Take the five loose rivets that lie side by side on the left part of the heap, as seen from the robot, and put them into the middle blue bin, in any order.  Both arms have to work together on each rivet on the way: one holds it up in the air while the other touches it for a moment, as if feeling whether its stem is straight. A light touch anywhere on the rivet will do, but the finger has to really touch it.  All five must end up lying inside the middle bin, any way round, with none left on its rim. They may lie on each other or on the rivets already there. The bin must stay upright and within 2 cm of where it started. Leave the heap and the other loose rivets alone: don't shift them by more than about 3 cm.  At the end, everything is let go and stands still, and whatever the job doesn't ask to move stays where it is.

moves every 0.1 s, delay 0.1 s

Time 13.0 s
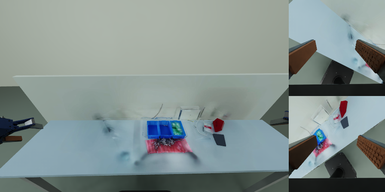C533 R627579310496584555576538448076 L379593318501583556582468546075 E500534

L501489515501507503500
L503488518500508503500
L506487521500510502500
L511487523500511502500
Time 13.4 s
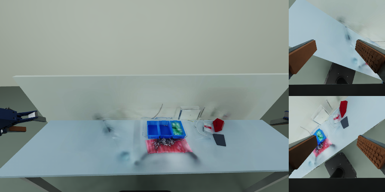C533 R627579310495584555576538448076 L380587326506582557589470534075 E500534

L517488524500511501500
L523489527499512500500
L528491529498512500500
L535494530498512499500
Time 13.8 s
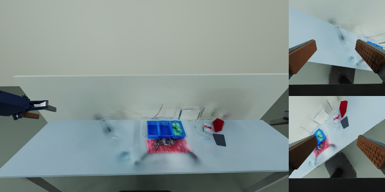C533 R627579310495584555576538448076 L388582337514582556593470521075 E500534

L542498530497512497500
L548503530496513496500
L554508529496512495500
L559513527495511494500
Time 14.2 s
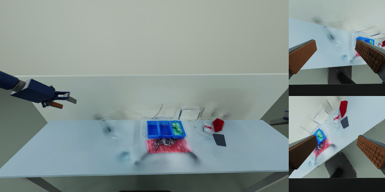C533 R627579310495584555576538448076 L407580351529582549593465504075 E500534

L563518525494511493500
L566523522493510492500
L569527518492508491500
L570531515492506490500
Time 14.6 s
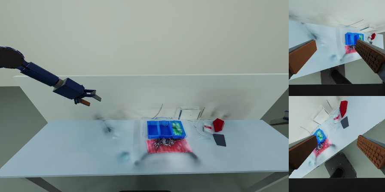C533 R627579310495584555576538448076 L435587363545581537588453494075 E500534

L570535511492505490500
L568536506492505490500
L567537503492504490500
L564539499491501491500
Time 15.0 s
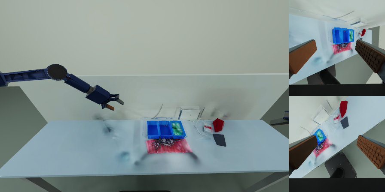C533 R627579310495584555576538448076 L464601369560576525579439493075 E500534

L561538496492501491500
L556536493492500491500
L550534492492499492500
L545532490493499493500
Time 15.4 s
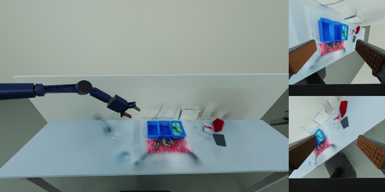C533 R627579310495584555576538448076 L489616368571569517570428501075 E500534

L539528489494499495500
L533522491495499496500
L526518492496499496500
L518513493497499497500
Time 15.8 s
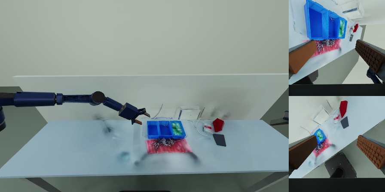C533 R627579310495584555576538448076 L505626365576564514564423508075 E500534

L510508495
L504504498
L502501499
hold
